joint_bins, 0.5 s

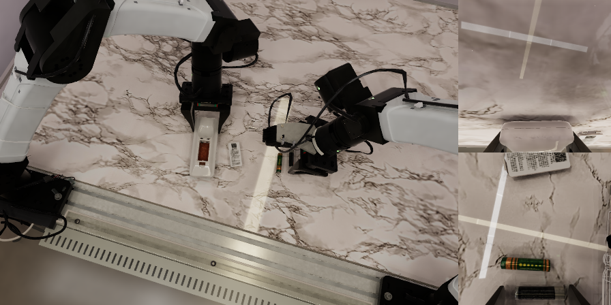R joints 44 108 58 -26 -24 -55, 215 -102 15, -11 44 -89, 98 22 -2, 56. L joints -44 135 102 -73 23 -54, 232 92 14, -44 -11 -89, 23 -97 0, 51. Camera -101 -39 701, 39 9 -92, 28 -96 2

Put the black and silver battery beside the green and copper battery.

141 102 116 142 141 179 154 128 128 128 128 128 128 81
